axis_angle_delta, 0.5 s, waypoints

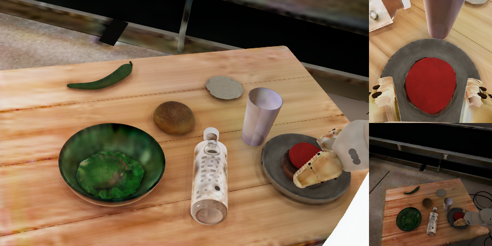R 471 -249 32, 43 45 -79, 72 -69 0, 121. Camera -110 220 704, 71 -24 -67, -20 -97 13

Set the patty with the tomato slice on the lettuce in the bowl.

position: 0.1 0.0 0.1; rotation: 0.06 0.13 0.99 0.5; gripper: 11.0
